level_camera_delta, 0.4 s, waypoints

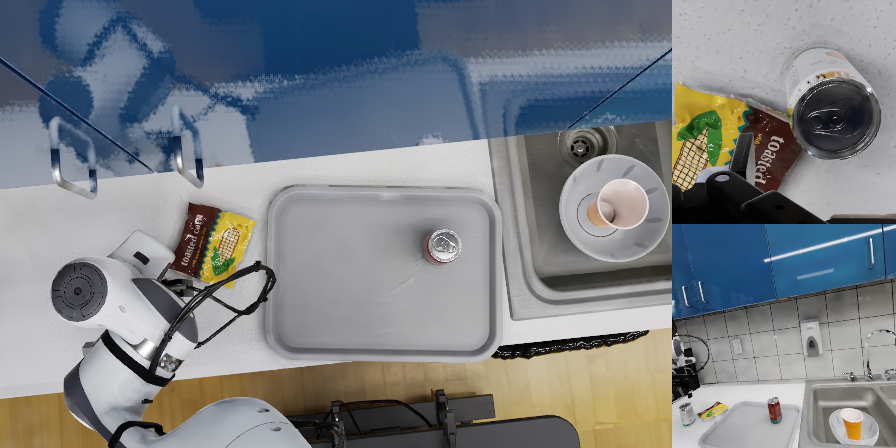R -293 1225 14, 0 100 0, -99 0 -13, 88. Camera 1372, 0 99 10, 100 0 0

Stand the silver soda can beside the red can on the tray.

R495558503500500500499
